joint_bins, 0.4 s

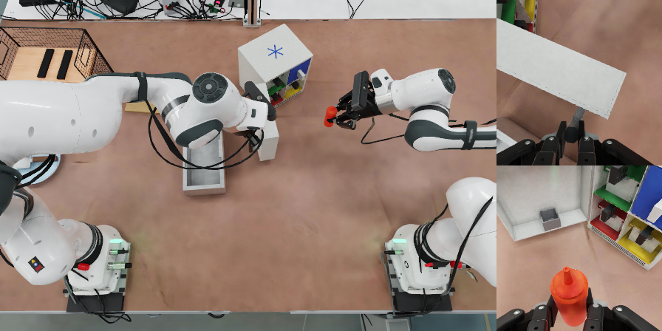R joints -76 70 78 -149 -80 154 -16, 422 -260 144, 16 64 -75, 98 -19 4, 34. L joints -48 4 -11 -132 4 153 -7, 319 21 207, 16 -25 -96, -82 -57 1, 17. Camera -90 27 1044, 34 0 -94, 0 -100 0

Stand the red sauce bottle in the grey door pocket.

157 144 127 139 137 119 98 0 128 128 128 128 128 128 128 0
